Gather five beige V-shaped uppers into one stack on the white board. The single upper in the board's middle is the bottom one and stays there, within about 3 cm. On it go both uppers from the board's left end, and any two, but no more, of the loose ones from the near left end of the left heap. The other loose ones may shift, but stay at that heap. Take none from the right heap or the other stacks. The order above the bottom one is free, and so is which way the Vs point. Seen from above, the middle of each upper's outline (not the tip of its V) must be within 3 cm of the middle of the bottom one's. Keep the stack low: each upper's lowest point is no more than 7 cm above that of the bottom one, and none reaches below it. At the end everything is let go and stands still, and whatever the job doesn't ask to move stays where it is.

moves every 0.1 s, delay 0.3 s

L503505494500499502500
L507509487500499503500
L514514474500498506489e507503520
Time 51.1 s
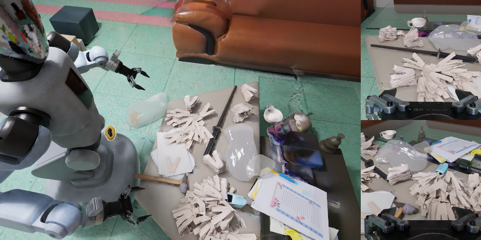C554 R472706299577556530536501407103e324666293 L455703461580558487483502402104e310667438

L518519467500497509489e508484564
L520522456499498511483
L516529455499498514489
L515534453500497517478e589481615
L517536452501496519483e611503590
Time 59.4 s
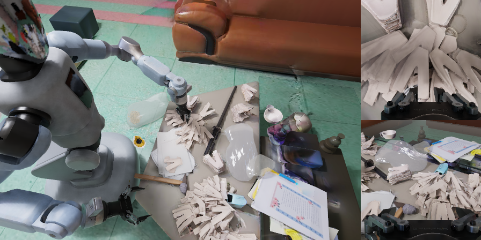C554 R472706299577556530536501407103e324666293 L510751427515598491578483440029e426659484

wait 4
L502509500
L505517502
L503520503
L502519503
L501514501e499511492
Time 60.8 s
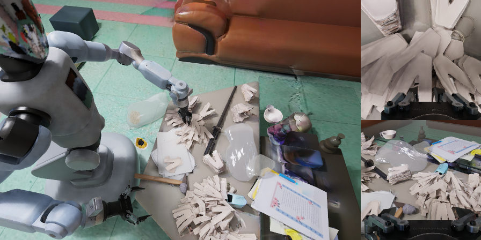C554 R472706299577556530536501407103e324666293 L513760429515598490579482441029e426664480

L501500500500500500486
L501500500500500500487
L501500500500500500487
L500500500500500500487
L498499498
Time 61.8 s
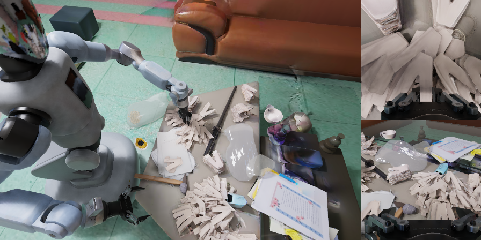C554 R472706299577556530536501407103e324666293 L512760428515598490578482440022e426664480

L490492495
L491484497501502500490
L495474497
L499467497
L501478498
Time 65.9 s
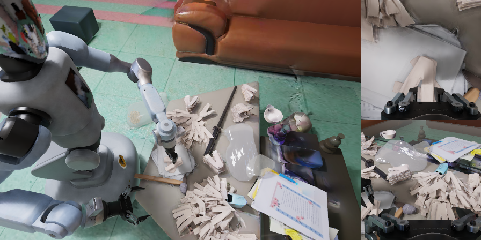C554 R472706299577556530536501407103e324666293 L493754367505599491551490415030e446664451

L524492554504502500500
L522496554504502500500
L524497556504502500500
L523499555505502501500
L523499556505502501500
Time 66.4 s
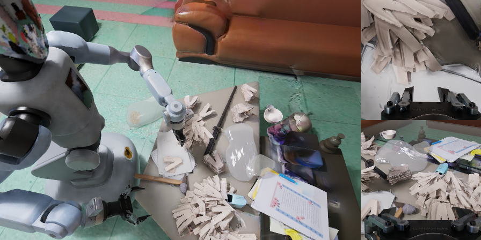C554 R472706299577556530536501407103e324666293 L504749393505600498547496412044e446656464

L523499555505502500500
L523500557505502500500
L523500556504502500500
L523501557504501500500
L519502548504500500500
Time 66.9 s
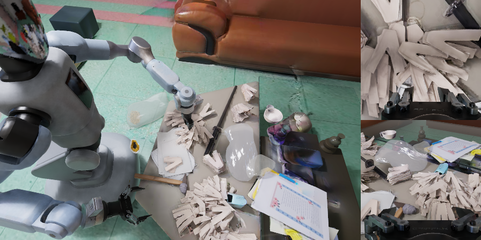C554 R472706299577556530536501407103e324666293 L515748420504600505541503409044e444650471

L514503538503500500500
L509504526
L506504520
L503502510e504493500
L501501504e504493499
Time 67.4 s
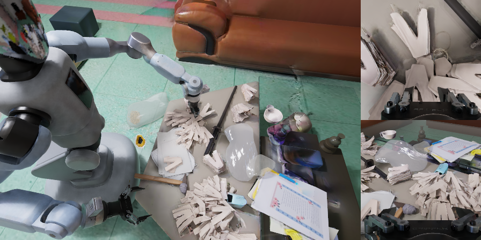C554 R472706299577556530536501407103e324666293 L524749441505599510540507409044e444647474

L501500503
L499501501
hold
hold
hold
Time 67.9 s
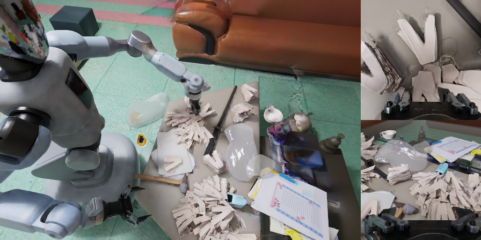C554 R472706299577556530536501407103e324666293 L525750444505599510540507409044e444645474

hold
L503507502500501500500
L506514504
L506521506
L504525507
L502521506
L500516504e506500492
L500511502e506496494
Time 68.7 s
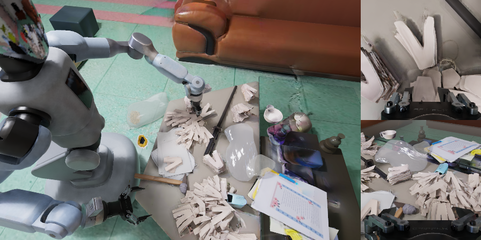C554 R472706299577556530536501407103e324666293 L528756445505599510539507408044e446647472

L501507503
L502503502
hold
L500501500500501500477
L500501500500501500477
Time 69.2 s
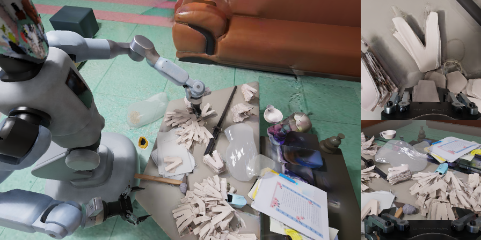C554 R472706299577556530536501407103e324666293 L528762446505599510539507408044e447647469

L500500500501501500484e504494498
L500500500500500500485e504494498
L501499500500500500485
L500500500500500500485
hold
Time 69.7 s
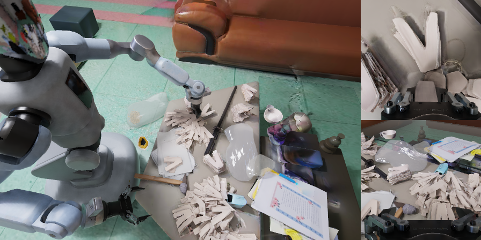C554 R472706299577556530536501407103e324666293 L527762446505599510539508408037e448647468

L499498501502500502490
L498495503505500504490
L498489501504500503490
L498486501502500502490
L497480500
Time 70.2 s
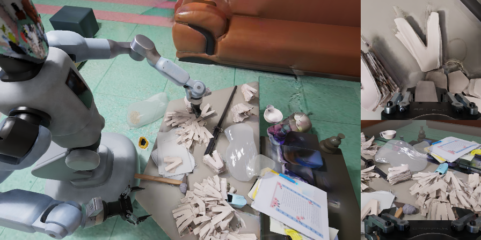C554 R472706299577556530536501407103e324666293 L527761447502599514538512408037e449646468

L497475497499500499490
L497475493497500497490
L496479492496500496490
L497488493497501498490
L498496496
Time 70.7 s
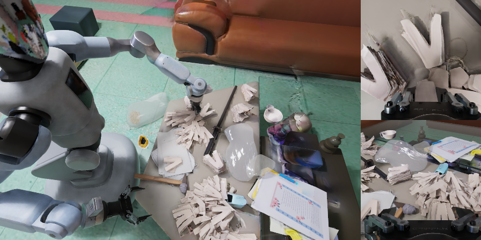C554 R472706299577556530536501407103e324666293 L525753447501599515539513409037e449642470

L499499498
hold
hold
hold
hold
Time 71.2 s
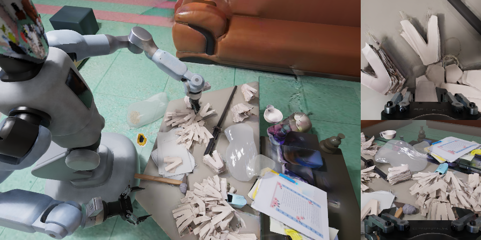C554 R472706299577556530536501407103e324666293 L524749445503599512538510408037e447640474

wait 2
L497500488
L493500477499500499490
L488500458497502498490
L482500446496503498490
L479500439496503498490e498517494
L479500435495504497490e498521491
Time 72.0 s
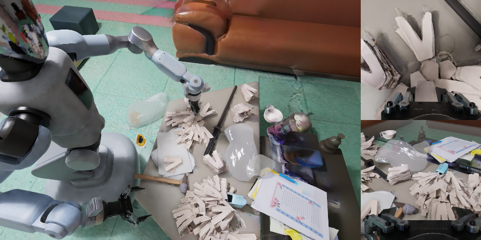C554 R472706299577556530536501407103e324666293 L522748437505599510538508408037e447641474

L479502434494504497490
L479502437495503497490
L480503437496503497490
L479505438495504497490
L479508438495504497490e502523477
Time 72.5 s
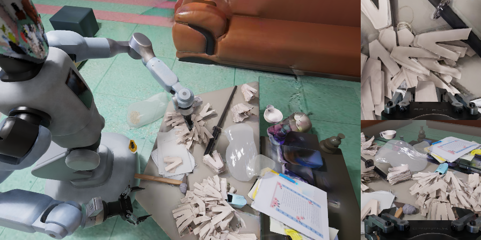C554 R472706299577556530536501407103e324666293 L513748406511599502534498406037e447648469

L479510440496503498490e502525473
L479512442496503499490
L483513449497502498490
L488516467
L491519481
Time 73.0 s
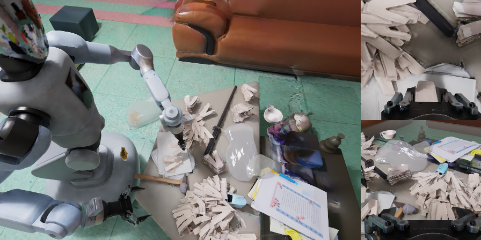C554 R472706299577556530536501407103e324666293 L504751376516599494528489405037e449656459

L498516495
L498513498
L500508501500500499514
L499504500500500500512
L499502500500500500509
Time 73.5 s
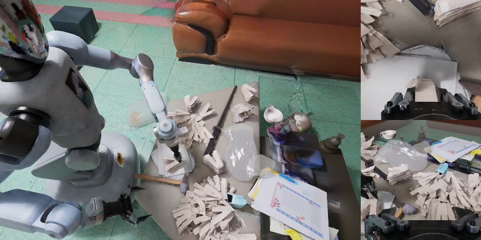C554 R472706299577556530536501407103e324666293 L500758366517598492527488405037e449661451

hold
hold
hold
L498493501
L497485501
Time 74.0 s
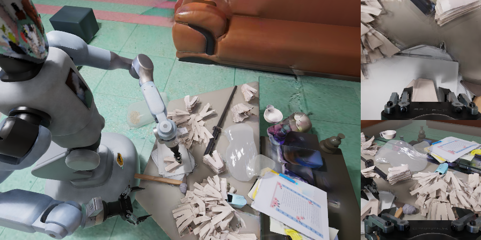C554 R472706299577556530536501407103e324666293 L500759366517598492527488404047e449661451

L491475497499500500512
L486468493499500500512
L480467489499500500508
L478468486
L481476488e509485500
L486482490e511482499
